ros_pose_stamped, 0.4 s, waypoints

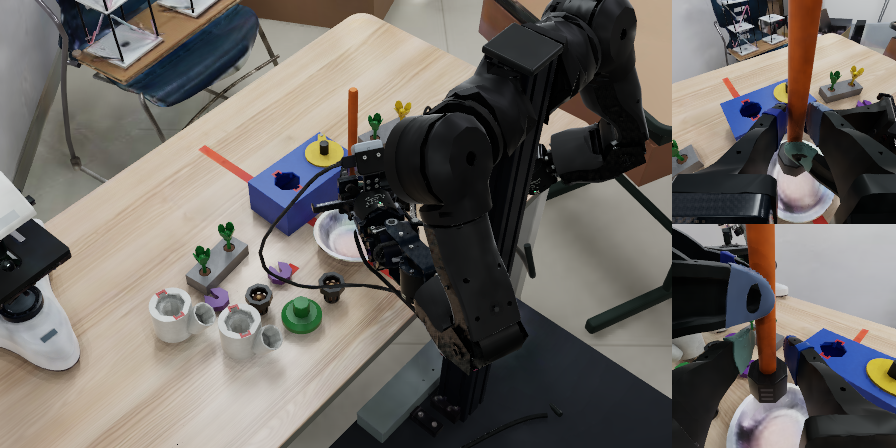R 239 9 165, 75 66 1, 66 -75 -1, 24. L 239 14 203, 82 -54 -18, -55 -84 0, 15. Camera -372 735 1126, 45 -50 -74, -74 -67 0
right_pose: {position: {x: 0.2387, y: 0.0087, z: 0.1646}, orientation: {x: -0.659, y: -0.247, z: -0.664, w: 0.252}}
right_gripper: {position: 0.0242}
left_pose: {position: {x: 0.2394, y: 0.0141, z: 0.2031}, orientation: {x: 0.736, y: -0.219, z: 0.613, w: 0.184}}
left_gripper: {position: 0.0148}

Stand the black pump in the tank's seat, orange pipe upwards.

right_pose: {position: {x: 0.1981, y: -0.0290, z: 0.1637}, orientation: {x: -0.662, y: -0.248, z: -0.661, w: 0.251}}
right_gripper: {position: 0.0241}
left_pose: {position: {x: 0.2394, y: 0.0140, z: 0.2035}, orientation: {x: 0.736, y: -0.219, z: 0.614, w: 0.185}}
left_gripper: {position: 0.0000}
